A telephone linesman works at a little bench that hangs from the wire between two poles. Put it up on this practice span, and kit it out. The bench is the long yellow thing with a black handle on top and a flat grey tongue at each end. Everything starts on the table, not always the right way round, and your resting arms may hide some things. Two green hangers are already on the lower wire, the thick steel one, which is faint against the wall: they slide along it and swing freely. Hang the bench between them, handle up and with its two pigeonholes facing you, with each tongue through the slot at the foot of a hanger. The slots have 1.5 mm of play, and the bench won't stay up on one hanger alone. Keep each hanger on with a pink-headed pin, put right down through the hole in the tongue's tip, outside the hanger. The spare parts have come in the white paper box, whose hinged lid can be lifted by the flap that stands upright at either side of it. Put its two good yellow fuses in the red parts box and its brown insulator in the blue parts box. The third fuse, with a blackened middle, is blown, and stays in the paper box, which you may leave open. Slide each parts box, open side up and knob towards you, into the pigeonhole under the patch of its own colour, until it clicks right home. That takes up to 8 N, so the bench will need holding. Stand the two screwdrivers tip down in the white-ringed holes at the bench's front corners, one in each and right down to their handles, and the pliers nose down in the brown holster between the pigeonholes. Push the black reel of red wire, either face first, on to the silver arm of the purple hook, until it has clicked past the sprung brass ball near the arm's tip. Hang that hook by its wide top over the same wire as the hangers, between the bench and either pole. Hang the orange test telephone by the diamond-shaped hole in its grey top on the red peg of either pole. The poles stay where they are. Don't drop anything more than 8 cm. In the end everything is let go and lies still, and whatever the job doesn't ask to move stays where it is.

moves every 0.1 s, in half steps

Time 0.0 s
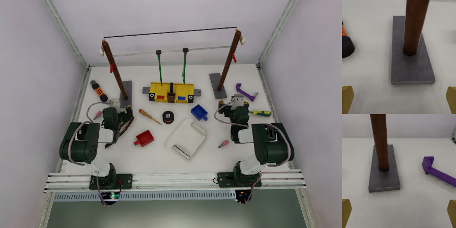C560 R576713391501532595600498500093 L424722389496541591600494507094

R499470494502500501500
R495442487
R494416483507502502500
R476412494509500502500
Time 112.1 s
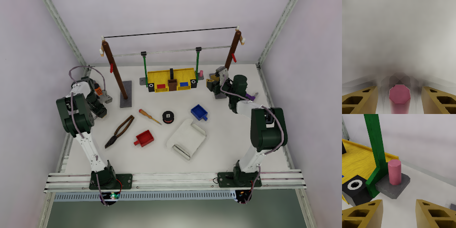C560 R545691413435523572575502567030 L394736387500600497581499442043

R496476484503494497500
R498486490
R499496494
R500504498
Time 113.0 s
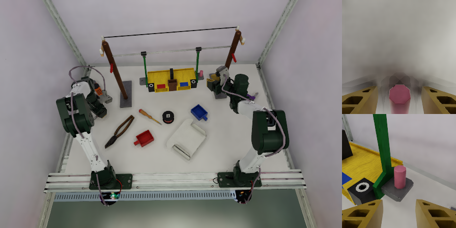C560 R544688411434523571573500568030 L394736387499600498581499442033

L500502500500500500460
L502502500498500499478
L503502497498500499484
L503502497498500499484
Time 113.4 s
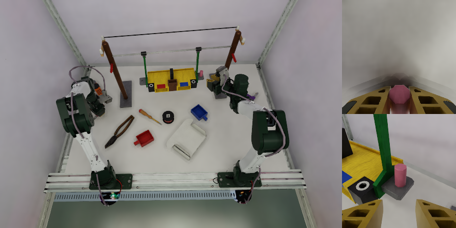C560 R544689411434523571573500568030 L394736387498600498581500442016

L503502497498500499484
L511454495503500495490
L517404496506500492490
L539382484520496482490
L559364481537492474490
L578366476549492467490
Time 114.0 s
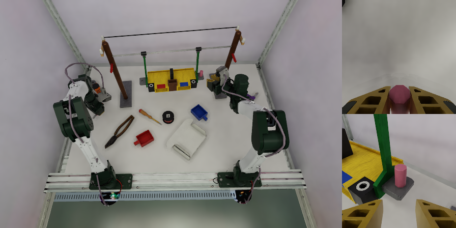C560 R544689411434523571573500568030 L398725383503600504582500443016

L587388476552494462490
L593408491554496459490
L598414502556498459490
L596408511559498458490
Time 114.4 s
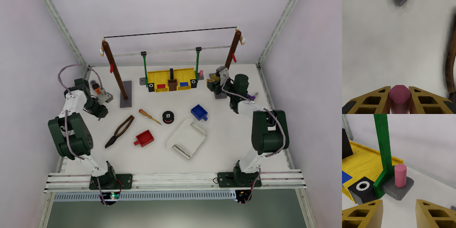C560 R544689411434523571573500568030 L409715376518596523583498445016

L595400517564500459490
L590394522566498458490
L589392527566498458490
L591390533565500456490
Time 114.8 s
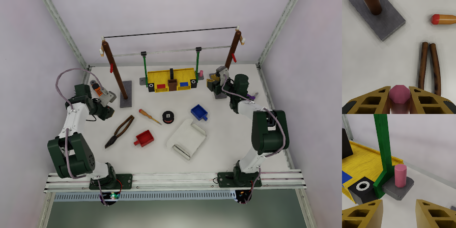C560 R544689411434523571573500568030 L421706375531583546584499446016

L590386539565500456490
L587382550565502456490
L585376559568502458490
L577386575564498459490
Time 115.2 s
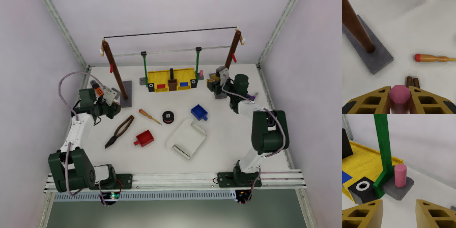C560 R544689411434523571573500568030 L432698379542565564585497448016

L572396587558496462490
L552406573550496471490
L552396582552496470490
L554390591556496467490
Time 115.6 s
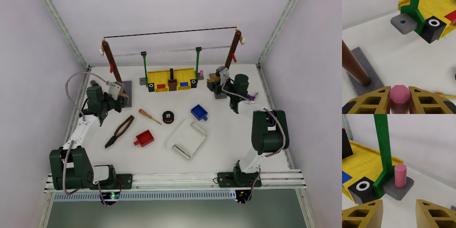C560 R544689411434523571573500568030 L441691388547547575586495449016

L551394586553496472490
L535404572548494477490
L520408553541492483490
L513414542538494486490
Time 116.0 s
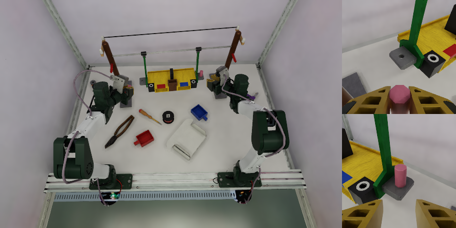C560 R544689411434523571573500568030 L446687397549533581586493450016

L511424534532496488490
L510430531529496491490
L511430528527498491490
L513430528527498491490
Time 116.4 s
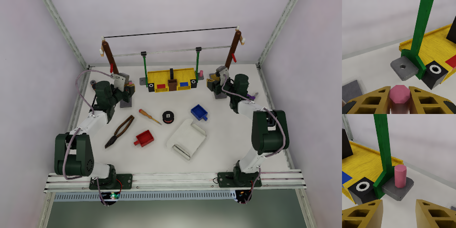C560 R544688411434523571573500568030 L448686399549528582587493451016

L512428530529498491490
L508426525527498493490
L505424521527498493490
L504424517526500495490
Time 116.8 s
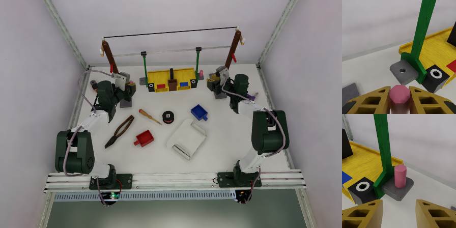C560 R544688411434523571573500568030 L448686401549526583587492452017

L504426516526500495490
L506428515524500496490
L505428513524500496490
L505430513524500496490
L503430514524500496490
L503430514524500496490
L505430513522500496490
L505432513522500496490
L505432513522502496490
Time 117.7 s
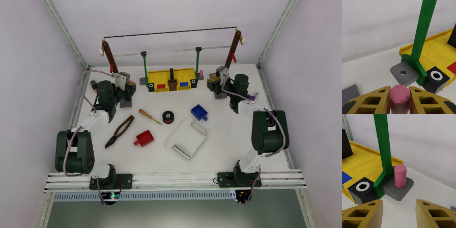C560 R544688411434523571573500568030 L449685401548526584587492452017

L503430514522502496490
L503430514522502496490
L503432514522500496490
L503432514522500496490
L502430514522500496490
L503432514522500496490
L503432514522500496490
L503432514522500496490
L503430514522502496490
L503432514522502496490
L503434512522500496490
L503440512519500495490
